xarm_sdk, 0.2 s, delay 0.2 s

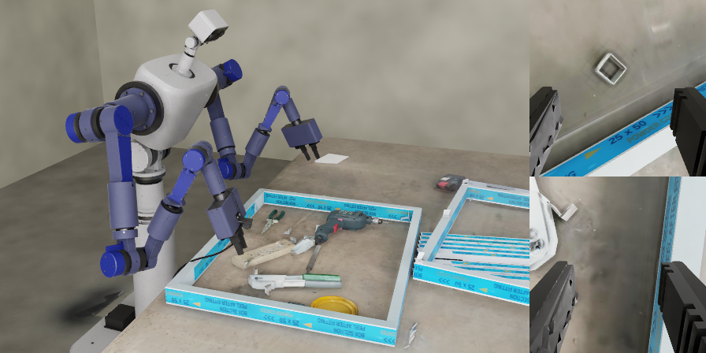R 490 -373 170, 34 6 -94, 16 -99 0, 29. L 450 432 178, 41 15 -90, 88 -34 34, 40. Base. Camera 1040 -1622 871, -34 88 -34, 93 36 0
right.set_servo_cartesian([490.0, -373.1, 170.4, -179.8, -20.3, 9.2])
right.set_gripper_position(303)
left.set_servo_cartesian([450.4, 431.5, 177.7, 159.4, -15.5, 74.6])
left.set_gripper_position(416)
base.move(0.0, 0.0, 0.0)

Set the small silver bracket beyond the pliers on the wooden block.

right.set_servo_cartesian([490.1, -373.2, 170.5, -179.8, -20.3, 9.1])
right.set_gripper_position(291)
left.set_servo_cartesian([450.4, 431.7, 177.6, 159.4, -15.5, 74.6])
left.set_gripper_position(412)
base.move(8.5, 0.0, 0.0)
